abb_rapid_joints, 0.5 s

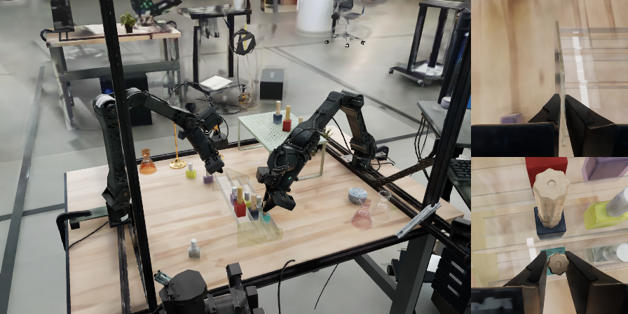R joints 25 128 101 -40 17 34, -174 35 75, 10 49 -87, 98 -22 -1, 15. L joints 15 92 54 -25 10 18, 68 98 84, -5 -49 -87, -100 8 1, 4. Camera -1062 483 789, 82 -32 -48, -37 -93 0
T_ROB_R: MoveAbsJ [25.5,127.6,101.3,-39.8,17.0,33.8], vmax, fine, tool0;
T_ROB_R: g_MoveTo 14.9;
T_ROB_L: MoveAbsJ [15.3,91.7,54.2,-25.4,10.1,17.6], vmax, fine, tool0;
T_ROB_L: g_MoveTo 3.7;

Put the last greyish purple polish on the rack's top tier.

T_ROB_R: MoveAbsJ [25.5,127.2,101.7,-40.7,17.0,33.9], vmax, fine, tool0;
T_ROB_R: g_MoveTo 31.7;
T_ROB_L: g_MoveTo 0.0;
